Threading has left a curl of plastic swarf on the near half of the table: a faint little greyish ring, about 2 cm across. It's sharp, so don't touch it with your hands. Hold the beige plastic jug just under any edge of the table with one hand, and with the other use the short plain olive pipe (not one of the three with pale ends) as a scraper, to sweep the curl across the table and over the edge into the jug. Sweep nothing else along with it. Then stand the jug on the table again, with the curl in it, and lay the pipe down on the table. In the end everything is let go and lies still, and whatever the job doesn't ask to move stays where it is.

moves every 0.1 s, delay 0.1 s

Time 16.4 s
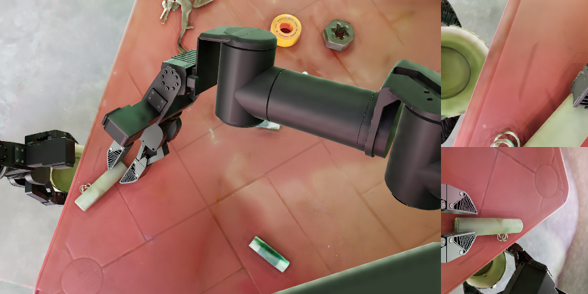C573 R456707301449575458429492570026e560629287 L431736309538592513508510401095e416635228

hold
R493499504500505500490 L499500496
R487499509500510500490 L498500493
R487499510500511500490 L499500495
R489499508500509500490
R491499506500507500490
R494499502500504500490
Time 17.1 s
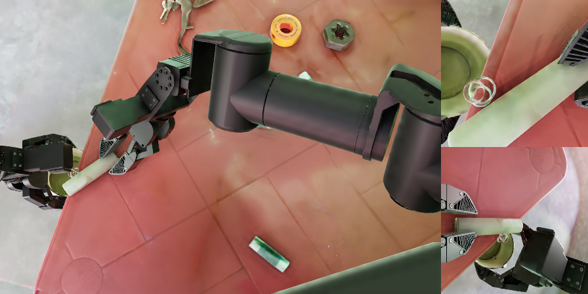C573 R452707306444576467441492580026e560629286 L430736307537592512508510401095e415634226

R495499502
R495499503499501501490
R495500505500502500490
R496500506500502500490
R495499506500502500490
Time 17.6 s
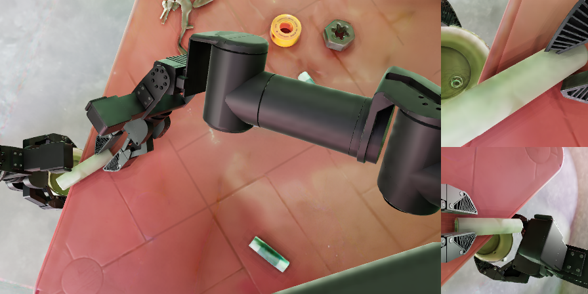C573 R449707307442575468444492583026e558629285 L430736308538592513508510401095e415634226

R496499506e496493504
R498499503e498494505
R500500502
hold
hold
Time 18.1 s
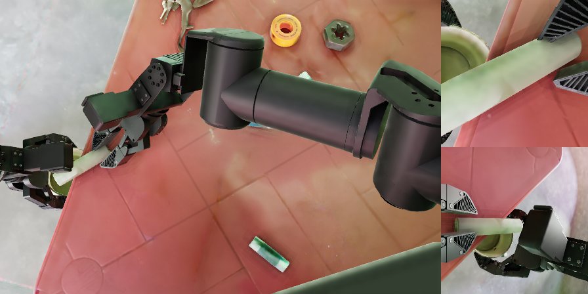C573 R448707309441575469446492584026e557628286 L430736308538592513508510401095e415634227

hold
hold
R509487498 L489500503
R518476495 L478500506
R517478497 L478500506
R520481498 L481488506499500499490
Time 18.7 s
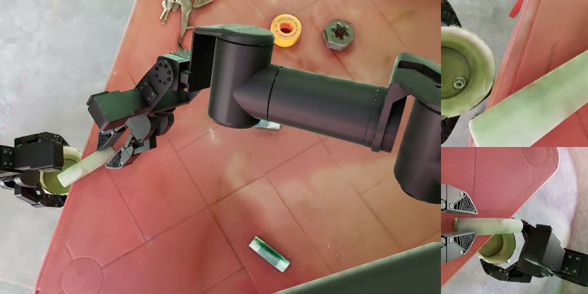C573 R452702308442575469446493584026e564627288 L425736309538592513509511401095e415633229

R526482496 L482478505498501497490
R524486499 L483479507
R522493500499501500490 L490475504499499497490
R523497498 L498468500498500495490
R528500499 L498462501499500495490
